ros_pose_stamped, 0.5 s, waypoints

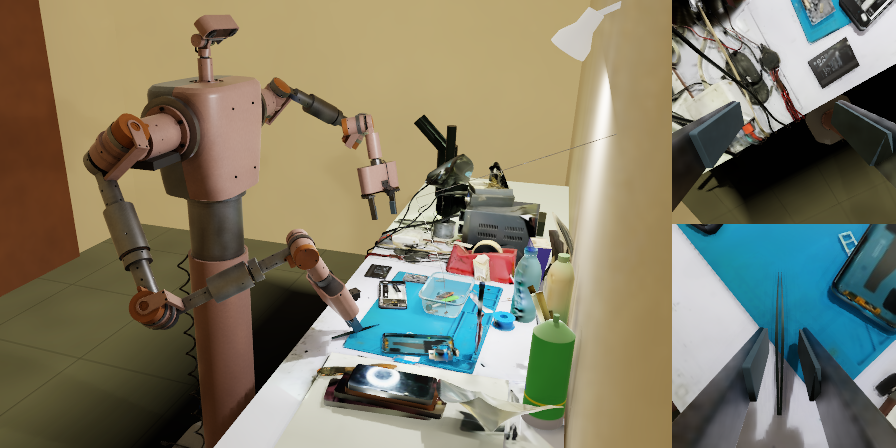R 492 -191 29, 34 37 -86, 74 -67 0, 24. L 424 319 147, 22 -13 -97, -50 -87 0, 78. Camera 890 -1413 762, -32 88 -34, 94 34 0
right_pose: {position: {x: 0.4916, y: -0.1915, z: 0.0290}, orientation: {x: -0.883, y: -0.392, z: -0.238, w: 0.106}}
right_gripper: {position: 0.0240}
left_pose: {position: {x: 0.4236, y: 0.3185, z: 0.1471}, orientation: {x: 0.958, y: -0.255, z: 0.126, w: 0.034}}
left_gripper: {position: 0.0777}

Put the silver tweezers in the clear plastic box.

right_pose: {position: {x: 0.4932, y: -0.1909, z: 0.0167}, orientation: {x: -0.882, y: -0.391, z: -0.239, w: 0.107}}
right_gripper: {position: 0.0000}
left_pose: {position: {x: 0.4235, y: 0.3185, z: 0.1470}, orientation: {x: 0.958, y: -0.255, z: 0.126, w: 0.034}}
left_gripper: {position: 0.0780}
